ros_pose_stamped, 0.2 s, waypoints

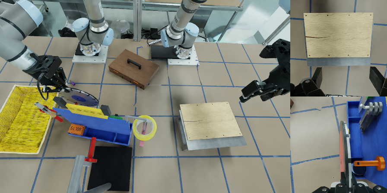R 528 -312 269, 6 34 -94, 98 -18 0, 10. L 640 413 412, 0 0 -100, -8 100 0, 76. Camera 860 13 813, -48 5 -87, 1 100 5
right_pose: {position: {x: 0.5281, y: -0.3117, z: 0.2687}, orientation: {x: -0.756, y: -0.630, z: -0.134, w: 0.112}}
right_gripper: {position: 0.0096}
left_pose: {position: {x: 0.6405, y: 0.4135, z: 0.4121}, orientation: {x: -0.039, y: 0.999, z: 0.000, w: 0.002}}
left_gripper: {position: 0.0759}

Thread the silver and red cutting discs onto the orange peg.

right_pose: {position: {x: 0.5297, y: -0.3140, z: 0.2693}, orientation: {x: -0.757, y: -0.630, z: -0.134, w: 0.113}}
right_gripper: {position: 0.0000}
left_pose: {position: {x: 0.6406, y: 0.4132, z: 0.4129}, orientation: {x: -0.046, y: 0.999, z: 0.000, w: 0.001}}
left_gripper: {position: 0.0760}
